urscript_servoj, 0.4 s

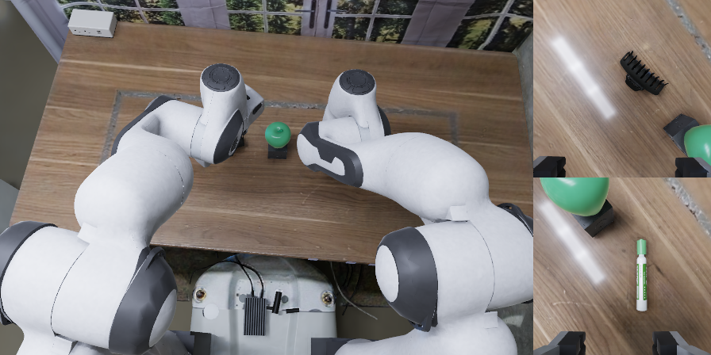R joints -6 14 16 -129 -6 143 8, 533 -162 169, 0 0 -100, 78 -63 0, 42. L joints -33 7 16 -131 -2 138 -22, 503 93 216, 1 0 -100, 78 -63 1, 69. Camera 61 -1 1163, 35 1 -94, 4 -100 1
servoj([-0.1124, 0.2493, 0.2762, -2.2526, -0.1119, 2.4876, 0.1342]) # right
rq_move(116) # right
servoj([-0.5845, 0.1164, 0.2768, -2.2916, -0.0380, 2.4144, -0.3828]) # left
rq_move(31) # left

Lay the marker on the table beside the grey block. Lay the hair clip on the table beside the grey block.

servoj([-0.1141, 0.2346, 0.2797, -2.2604, -0.1107, 2.4825, 0.1347]) # right
rq_move(112) # right
servoj([-0.5901, 0.1079, 0.2742, -2.3067, -0.0362, 2.4075, -0.3629]) # left
rq_move(32) # left
